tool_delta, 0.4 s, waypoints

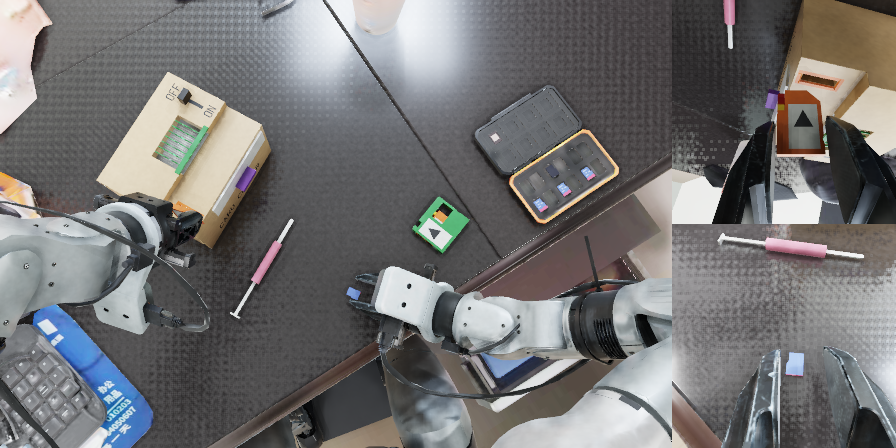R 21 695 62, -81 53 26, 31 -1 95, 22. L -162 576 126, 20 91 37, -95 8 30, 25. Camera 720, -1 98 20, 100 1 0

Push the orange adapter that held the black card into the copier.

R498497499502500500501 L496516507502486526475
